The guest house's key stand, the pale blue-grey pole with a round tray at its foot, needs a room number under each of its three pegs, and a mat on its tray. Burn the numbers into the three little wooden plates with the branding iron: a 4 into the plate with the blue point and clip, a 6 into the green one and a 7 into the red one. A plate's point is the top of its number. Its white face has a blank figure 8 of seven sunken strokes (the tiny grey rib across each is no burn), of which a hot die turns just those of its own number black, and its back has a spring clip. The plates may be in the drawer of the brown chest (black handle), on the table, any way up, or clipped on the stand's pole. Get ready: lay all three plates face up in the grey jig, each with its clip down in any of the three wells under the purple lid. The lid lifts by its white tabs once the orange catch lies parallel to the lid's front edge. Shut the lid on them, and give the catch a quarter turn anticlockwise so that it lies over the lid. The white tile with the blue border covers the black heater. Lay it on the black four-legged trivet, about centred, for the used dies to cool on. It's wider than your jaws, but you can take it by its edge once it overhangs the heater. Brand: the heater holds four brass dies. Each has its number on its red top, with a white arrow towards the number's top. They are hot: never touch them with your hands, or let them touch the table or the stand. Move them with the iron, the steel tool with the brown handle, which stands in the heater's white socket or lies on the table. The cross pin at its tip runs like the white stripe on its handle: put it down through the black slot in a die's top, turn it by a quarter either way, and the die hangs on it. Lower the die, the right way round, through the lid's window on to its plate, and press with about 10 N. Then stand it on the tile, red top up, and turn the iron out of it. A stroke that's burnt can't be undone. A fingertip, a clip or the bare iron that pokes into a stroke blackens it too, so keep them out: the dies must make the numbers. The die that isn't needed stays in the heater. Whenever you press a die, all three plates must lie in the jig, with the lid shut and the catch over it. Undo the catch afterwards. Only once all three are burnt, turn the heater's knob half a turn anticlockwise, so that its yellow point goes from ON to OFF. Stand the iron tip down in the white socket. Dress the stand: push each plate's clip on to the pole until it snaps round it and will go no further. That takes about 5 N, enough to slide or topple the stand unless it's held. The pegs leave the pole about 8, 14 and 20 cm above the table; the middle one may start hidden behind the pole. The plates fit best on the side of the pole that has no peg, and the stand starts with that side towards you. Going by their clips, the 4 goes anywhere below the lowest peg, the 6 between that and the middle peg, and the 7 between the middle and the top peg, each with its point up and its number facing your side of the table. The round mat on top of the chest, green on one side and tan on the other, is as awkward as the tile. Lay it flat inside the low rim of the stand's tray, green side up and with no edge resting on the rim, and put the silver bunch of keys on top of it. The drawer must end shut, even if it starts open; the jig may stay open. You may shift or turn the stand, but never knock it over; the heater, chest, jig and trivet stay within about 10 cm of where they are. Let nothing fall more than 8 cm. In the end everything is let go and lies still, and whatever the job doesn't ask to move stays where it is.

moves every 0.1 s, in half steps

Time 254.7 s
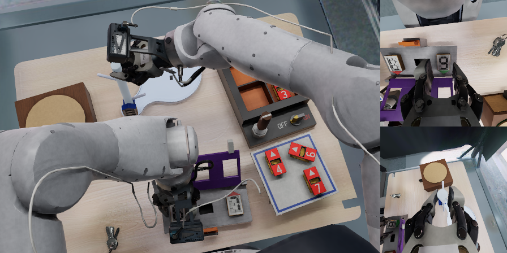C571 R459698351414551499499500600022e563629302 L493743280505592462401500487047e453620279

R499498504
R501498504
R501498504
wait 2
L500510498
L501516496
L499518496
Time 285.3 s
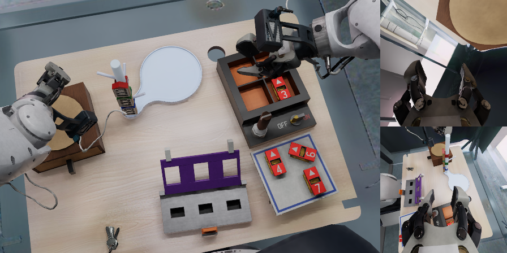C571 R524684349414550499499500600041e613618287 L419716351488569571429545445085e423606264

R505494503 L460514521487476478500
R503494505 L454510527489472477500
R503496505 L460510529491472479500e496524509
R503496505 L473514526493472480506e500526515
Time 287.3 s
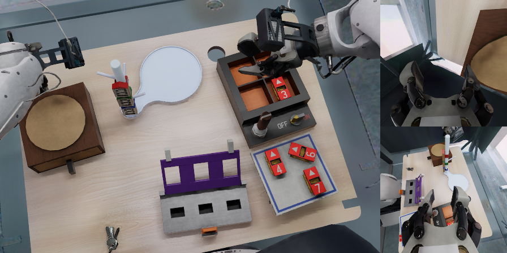C571 R525684349413550499499500600041e612616287 L409729367485587547526549417100e422630272

L499504504
hold
hold
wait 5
L500506500
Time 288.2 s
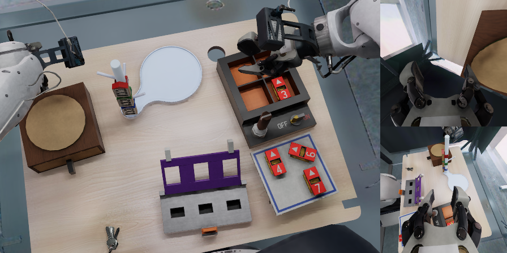C571 R525684349413550500499499600041e612616287 L409729367485587547526549417100e422631272

L500512500
L502520500
L502526500
L503522495
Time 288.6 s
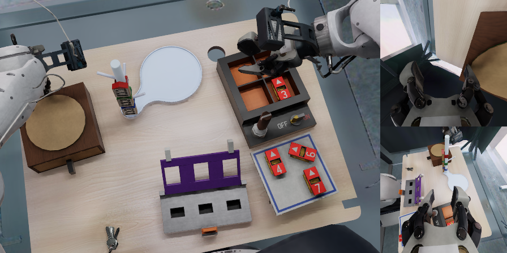C571 R525684349413550500499499600041e612616287 L409733367485587547526549417100e422633272

L503516488
L506508477
L506502468
L507500463
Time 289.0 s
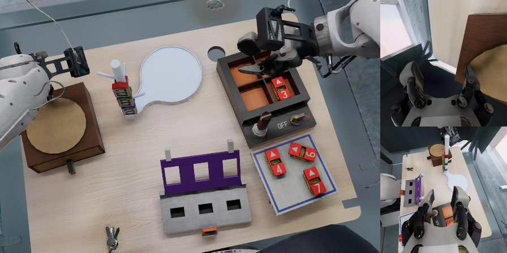C571 R525684349413550500499499600041e612616287 L411734363485587548526550418100e420631271

L508502461
L505502472
L504502476
L504502476
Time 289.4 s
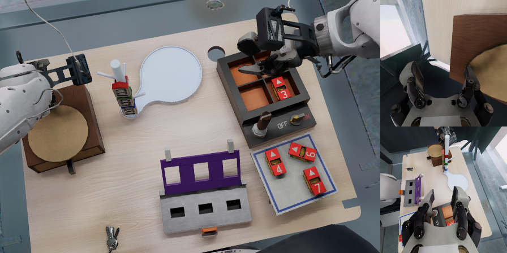C571 R525684349413550500499499600041e612616287 L412734358485587548526550418100e418628269

L502502476
L501504480
L501502482
L501502482
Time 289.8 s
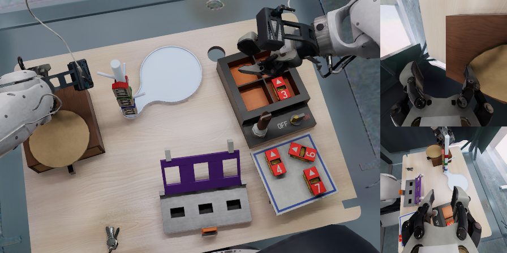C571 R525684349413550500499499600041e612616287 L413734355485587548526550417100e417626268

L501502482
L501502482
L500504485
L498504491
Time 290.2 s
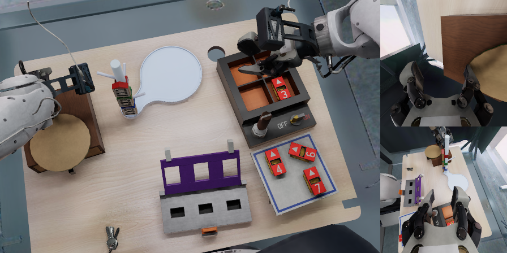C571 R525684349413550500499499600041e612616287 L414734353485587548526550417100e416625267

L495502495
L495502495
L495502495
L495502495
L497502495
hold
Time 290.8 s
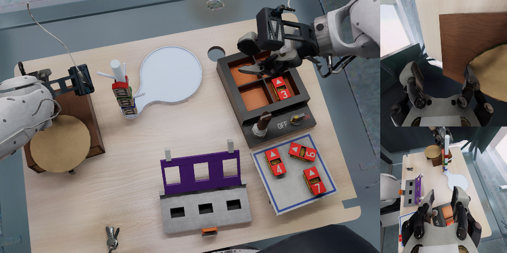C571 R525684349413550500499499600041e612616287 L414735352485587547526550417100e416624267

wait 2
L498488501
L497476503
L493464488509504498492
L487460470517508498492
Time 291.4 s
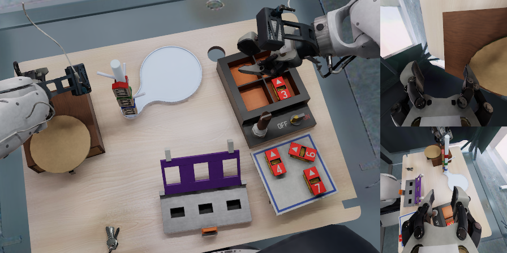C571 R525684349413550500499499600041e612616287 L413730351486585551524553419095e413621263

L481474444523510498482
L486484434526512496486
L490494444516510496492
L489492448519510499489
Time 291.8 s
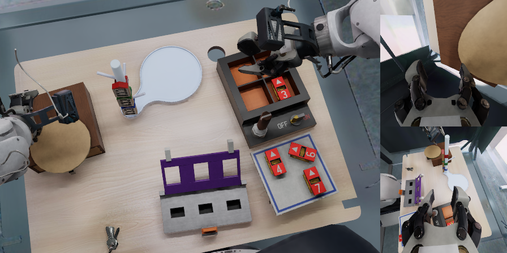C571 R525684349413550500499499600041e612616287 L409727340492576565518565426078e403617252

L487484445527512499490
L489498446517506498494e477492461
L491500446519506499493e483496469
L494494441527512501494
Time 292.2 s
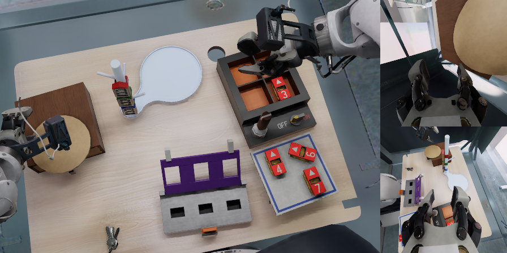C571 R525684349413550500499499600041e612616287 L407725329497563578513577438067e398617243

L492506444516506500500
L497508446516506500489
L503504441526510503489
L496516441516506500493
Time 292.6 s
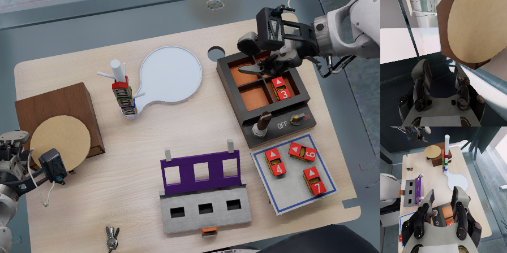C571 R525684349413550500499499600041e612616287 L407725318502550587509586450055e394620238

L502520443515506500487
L507514440526508503488e477550476
L503522441516504502492e475550467
L505526448518502501495
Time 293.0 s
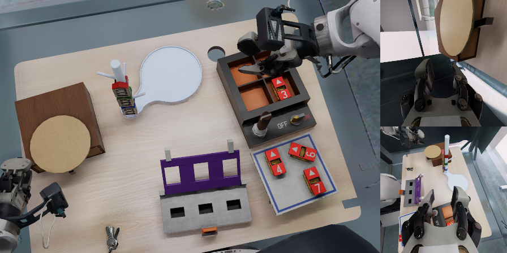C571 R525684349413550500499499600041e612616287 L408728307505539592506592460043e390627234

L518520455532506502500
L504524462518500501500e476576417
L503526482514498502489
L527520501522504503489
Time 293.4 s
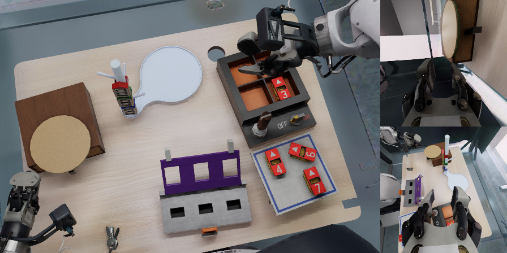C571 R525684349413550500499499600041e612616287 L413732301510521597502598479033e387645220

L524532494520502501493
L510522494512498501500
L504518499510498501500
L513514505510502501500
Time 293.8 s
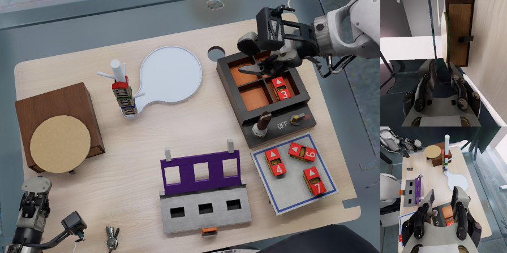C571 R525684349413550500499499600041e612616287 L417736301510513599501599487029e388656215

L512514503508500500500
L507512504506498501500
L507510504506500501500
L507508504508500500500
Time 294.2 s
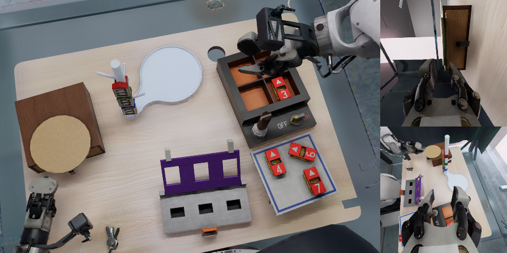C571 R525684349413550500499499600041e612616287 L419738301511507599500600493029e389663213

L508510502508500500500
L506510501
L501504502
hold
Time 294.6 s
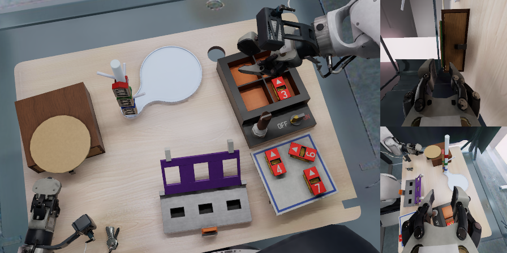C571 R525684349413550500499499600041e612616287 L421740301511505599500600495029e391667211

hold
hold
L501500513
L503500521
L504496524
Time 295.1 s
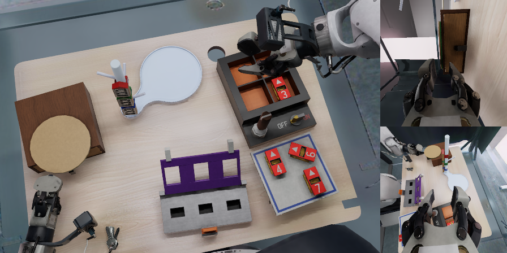C571 R525684349413550500499499600041e612616287 L421740303511505599500600495029e391667211

L500494516
L500496515502500500493e505510489
L500498515502500500493e505512487
L498500514
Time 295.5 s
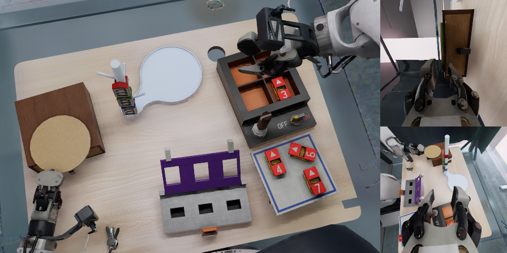C571 R525684349413550500499499600041e612616287 L422740306511504599500600496023e392669210

L498502514
L500500515
L499498512500500500478
L498496508502500500478
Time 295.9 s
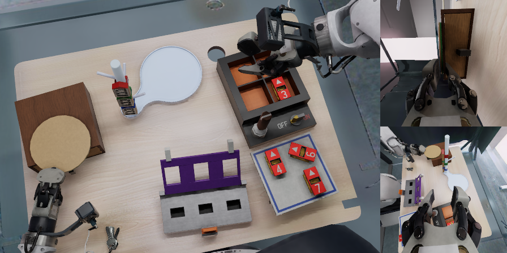C571 R525684349413550500499499600041e612616287 L422740308511505599500600495011e392670211

L499496504502500500490e502504492
L500500502500500502495e502504492
L500500500500500500495
L500502500500500500495
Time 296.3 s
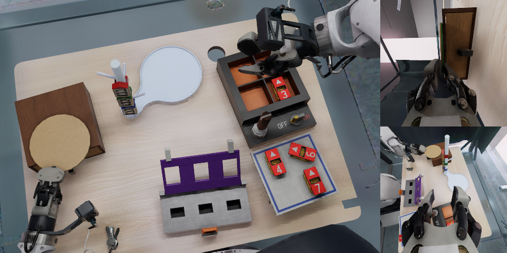C571 R525684349413550500499499600041e612616287 L421740308511504599500600496006e392670210

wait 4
L500490500
L500480500
L513466497497506495495
L523456498495512488495
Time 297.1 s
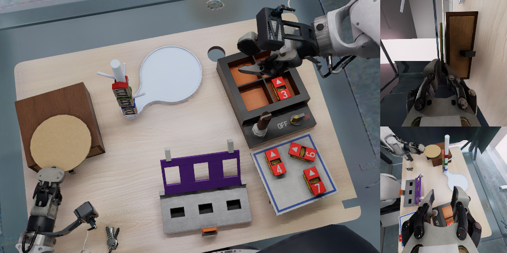C571 R525684349413550500499499600041e612616287 L423736308514506599502600493006e391666209

L544454497492520482495
L557458494489526479495
L562460493490526475495e490468483
L555458493490524473495e494476484
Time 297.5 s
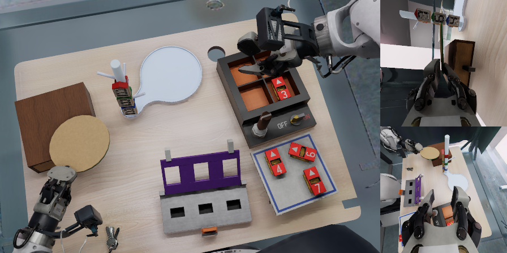C571 R525684349413550500499499600041e612616287 L434729306532511594516597483006e388659207

L549462496491522471495
L543464501491520471495
L535468507491516469495
L528468511492514467495
